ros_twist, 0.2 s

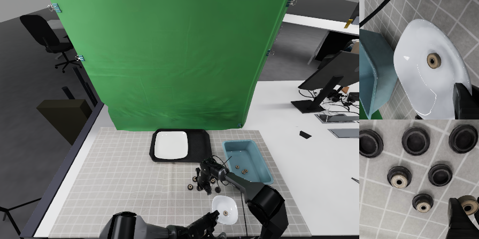R 255 -72 71, -8 9 -99, -93 -36 4, 21. L 106 -124 83, 40 -63 -66, -37 55 -75, 3. Camera -48 33 923, 69 1 -72, 0 -100 -2

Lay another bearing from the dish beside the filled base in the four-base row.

right_twist: {linear: {x: 0.025, y: 0.017, z: -0.059}, angular: {x: -0.06, y: -0.03, z: -0.01}}
right_gripper: {position: 0.008}
left_twist: {linear: {x: 0.000, y: 0.000, z: 0.000}, angular: {x: 0.00, y: 0.00, z: 0.00}}
left_gripper: {position: 0.000}
